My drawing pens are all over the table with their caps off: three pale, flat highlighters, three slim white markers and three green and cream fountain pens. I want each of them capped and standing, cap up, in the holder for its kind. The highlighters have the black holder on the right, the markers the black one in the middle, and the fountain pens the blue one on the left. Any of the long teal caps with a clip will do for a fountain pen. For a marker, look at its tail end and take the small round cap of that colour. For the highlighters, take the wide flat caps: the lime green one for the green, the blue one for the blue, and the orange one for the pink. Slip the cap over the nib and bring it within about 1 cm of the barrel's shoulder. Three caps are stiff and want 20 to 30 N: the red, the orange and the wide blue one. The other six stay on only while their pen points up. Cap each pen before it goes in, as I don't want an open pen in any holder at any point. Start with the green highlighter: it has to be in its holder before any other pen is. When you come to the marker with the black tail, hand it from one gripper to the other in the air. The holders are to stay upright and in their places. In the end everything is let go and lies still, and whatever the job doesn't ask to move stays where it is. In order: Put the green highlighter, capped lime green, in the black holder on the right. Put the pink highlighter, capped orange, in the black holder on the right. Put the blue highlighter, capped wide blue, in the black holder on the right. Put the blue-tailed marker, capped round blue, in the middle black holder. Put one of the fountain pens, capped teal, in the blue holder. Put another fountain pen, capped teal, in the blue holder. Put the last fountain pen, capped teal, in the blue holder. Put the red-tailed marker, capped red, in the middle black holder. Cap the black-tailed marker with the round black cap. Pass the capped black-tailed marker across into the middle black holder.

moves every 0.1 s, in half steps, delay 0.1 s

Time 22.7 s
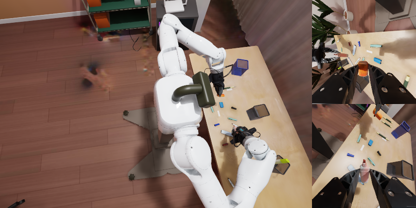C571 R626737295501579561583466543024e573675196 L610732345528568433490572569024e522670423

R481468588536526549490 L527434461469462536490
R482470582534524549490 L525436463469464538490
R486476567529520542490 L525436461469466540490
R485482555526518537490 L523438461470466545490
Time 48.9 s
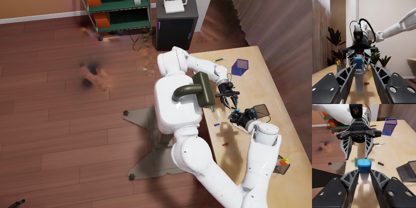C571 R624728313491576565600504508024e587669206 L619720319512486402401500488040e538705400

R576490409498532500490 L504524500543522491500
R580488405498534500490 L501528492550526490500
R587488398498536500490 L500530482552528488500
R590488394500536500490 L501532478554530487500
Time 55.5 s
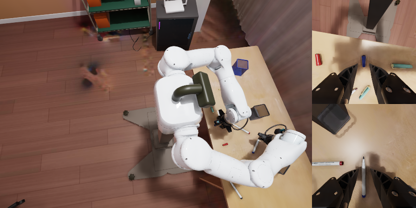C571 R676760276510598514583500445030e603674235 L612760304500600499470501595031e587676377

R496534503 L496536503e509486489
R496524501 L501522508
R500514502 L501512506
R500510502 L500510504
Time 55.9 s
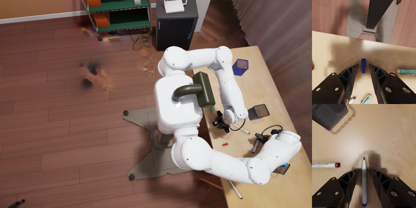C571 R676766276510598514583500445029e602677237 L612766304500600499470501595031e588675375

R498506502500500500470 L498508502502500500469
R498504500500500500470 L496506501502500500469e504492497
R498502500500500502484e504492502 L498504504502500500483e504492499
R498502498500500502490 L497504506502500500489
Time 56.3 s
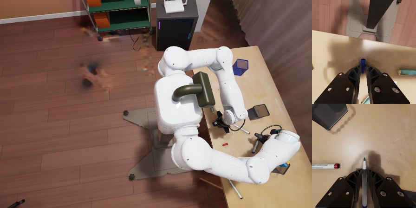C571 R676767277510598515583500445010e602677238 L612766304500600499469501595012e588675375

R500502498498500500490 L497504506502500500489
R500502500500500500490 L497504506500500500489
L498504504
L498504504
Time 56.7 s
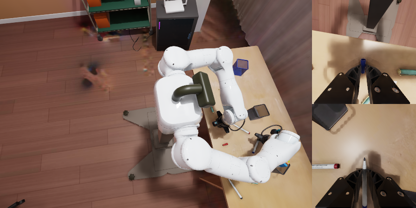C571 R676767277510599514583500445010e603676239 L612766304500600499470501595012e588675375

L498504504
L498504504
L498504504
L498504504
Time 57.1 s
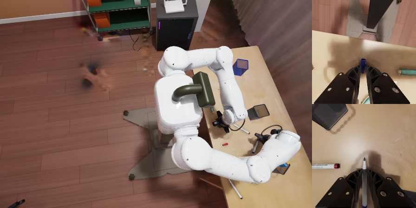C571 R676767277509599514583500445010e603676238 L612766304500600499470501595012e588674375

L498504504
L498504504
L498504504
L498504504
L498504504
L498504504
L498504504
R498488500 L498492504
R498476500 L498480504
R488456515516494502490 L504462500492512487490
R476444529530488504490 L511448495481524473490
R463440538544484503490 L508440497472530464490
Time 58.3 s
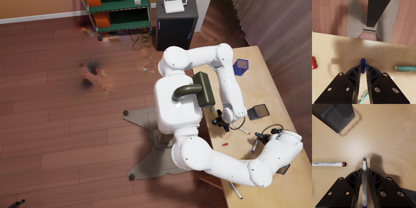C571 R673762279507598521585506448010e602675234 L612762305506600496475506597012e586672380

R453438551554480503490 L506436497469532460490
R441442553560478501490 L504430502465534457490
R433444556563476498490 L504424502461532455490
R426448557563476494490 L501420506459530455490
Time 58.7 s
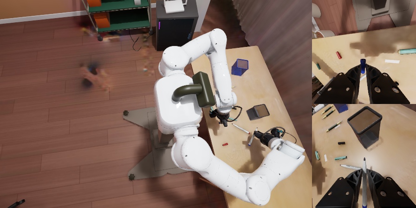C571 R662750290499581558592524468010e596675220 L615749304532589468504532595012e577666398

R422450559566478490490 L499418508459530457490
R418452560566480490490 L500418514463528457490
R416456558564482488490 L502418516463526455490
R416456556564486486490 L504418517465528453490
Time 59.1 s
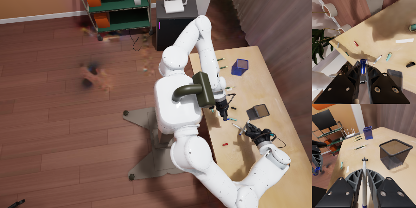C571 R646739304492546588597524496010e587682211 L615732305547561437539550577012e559663414

R415460552562490488490 L503424521467528454490
R420462544558494487490 L507428523471530454490
R424462541556494487490 L509436527476532453490
R431466534548496486490 L515442528478532449490
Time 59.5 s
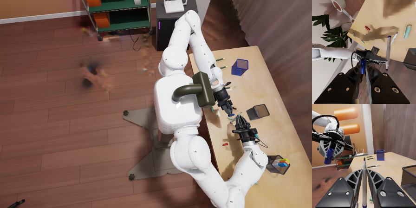C571 R630731314488505599599511512010e579691210 L615715308544527415572547552012e547662420

R440470525540498485490e468546514 L519450529482532449490
R468480512523498491490e479528509 L521462525488532450490
R491492505508500499490 L523470523492530451490e532524484
R506494501 L522484521495526457490e532526482
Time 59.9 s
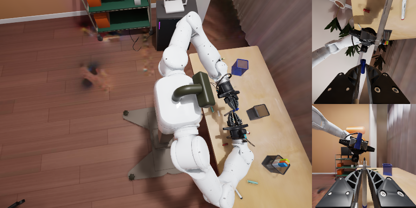C571 R619727318485483597599501515010e574698212 L618706313527502404594521527012e549663419

R504494500 L520492519497522461490
R504494499 L513508510501512478490
R504496499 L510518503501502492490
R502496498 L500516498
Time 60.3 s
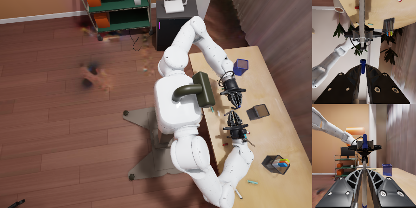C571 R620726318485483597599501515010e574698212 L621706316515497401599500515012e554667416

L498512498
L500506498
hold
hold
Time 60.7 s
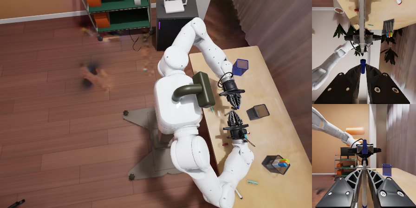C571 R620726318485483597599501515010e574698212 L620708316515497401599500515012e555668415

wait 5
L500498500
L498502500
L498504500
L500506500
L500506500
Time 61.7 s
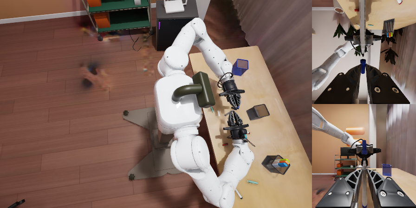C571 R620726318486483597599501515010e574698212 L620709316514496401599500514012e555668415

L500508502
L500508502
L500508500
L498508500
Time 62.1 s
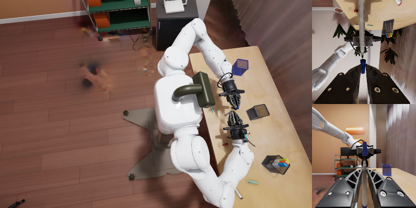C571 R620726318486483597599501515010e574698212 L621710316515496401599500515012e556669415

L498508500
L498508502
L498508500
L498508500
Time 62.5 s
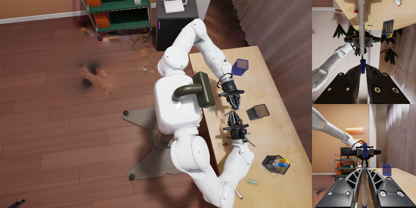C571 R620726318486483597599501515010e574698212 L621711316515496401599500515012e556669415

L498508500
L498506502
L498504502
L498504502
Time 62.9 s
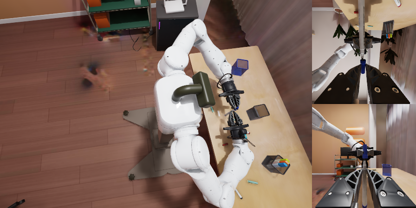C571 R620726318486483597599501515010e574698212 L621711316515496401599500515012e556670414

L498504502
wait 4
L498502498
L498506498
L498512498
L500516498
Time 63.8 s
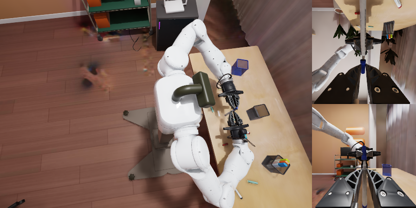C571 R620726318486483597599501515010e574698212 L620712316514496401599500514012e556670414

L502520498
L500520498
L498518500
L498516500
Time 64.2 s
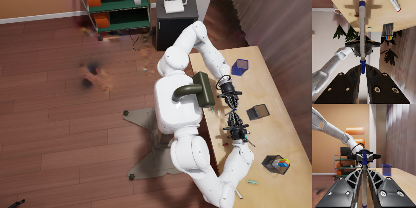C571 R620726318486483597599501515010e574698212 L620716316515496401599500515012e557671413

L498510498
L500506498
R500502500492500499490
R500502500482500496490
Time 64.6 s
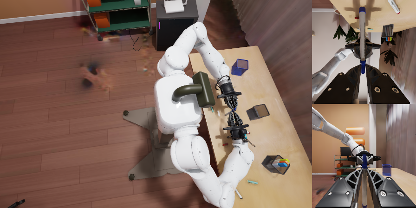C571 R620726318486484598599501515010e574697211 L620718316515497401599500515012e558672413

R500500500470500494490 L497500496
R498498500461498493490 L497498496
R498496500455498492490 L497498496
R498496500453500492490 L497498496
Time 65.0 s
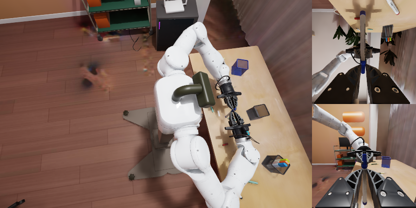C571 R620727318485508599599501515010e575691206 L620718316515497401599500515012e558672413

R498494502461500491490 Le494508501
R500494502469498492490 Le494510501
R500494504484498496490
R500494504
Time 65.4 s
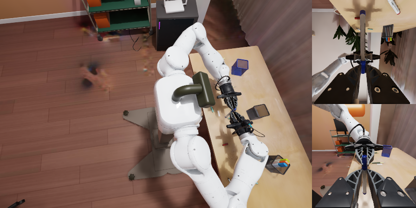C571 R620727318486534593599501515010e576683202 L620718316515497401599500515012e557673413

R500496504 L498502500500500502517
R500496504 L498500500500500502517
L500500504500500500513
L505500511
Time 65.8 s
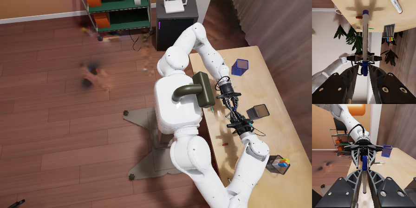C571 R620726318486535593599500515010e577683202 L619718315514496401599500514026e557674413

R524496505500508502490 L503502527
R547490510498516502490 L501502540
R577482516498524500490 L507514561506488515518
R603476515498532498490e513516522 L503528573510480530517
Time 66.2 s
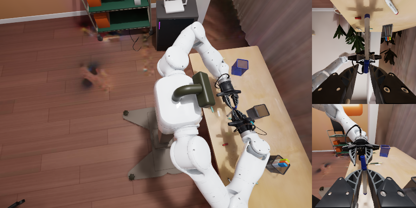C571 R625725320491535593600502509010e578684204 L620718321516497401599502516032e554672415

R609472517498532500490e519518529 L510534584513468540510
R604476523500530502490 L519534591515462544500
R612474524498532500490 L518538601518458547500
R614474524498534500490 L519540605520456547500
